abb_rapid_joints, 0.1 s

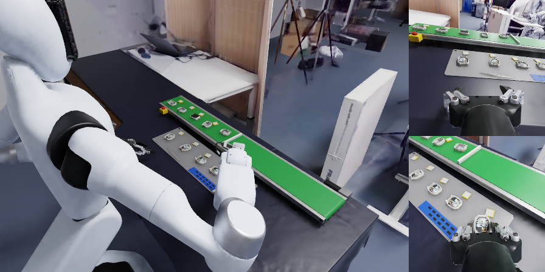R joints -2 26 -51 106 76 -40 2, 510 -182 48, 45 36 -82, 62 -78 0, 41. L joints 105 -71 -36 -128 -30 25 -5, 369 237 34, 84 -15 -52, -6 -98 17, 90. Camera -115 -723 854, 53 62 -58, 76 -65 1
T_ROB_R: MoveAbsJ [-2.1,26.2,-51.2,105.7,76.4,-40.1,2.1], vmax, fine, tool0;
T_ROB_R: g_MoveTo 41.1;
T_ROB_L: MoveAbsJ [105.0,-70.6,-36.0,-128.1,-29.6,25.2,-4.8], vmax, fine, tool0;
T_ROB_L: g_MoveTo 89.8;

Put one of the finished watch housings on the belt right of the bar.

T_ROB_R: MoveAbsJ [-1.0,26.0,-51.7,106.3,76.8,-40.2,2.4], vmax, fine, tool0;
T_ROB_R: g_MoveTo 26.0;
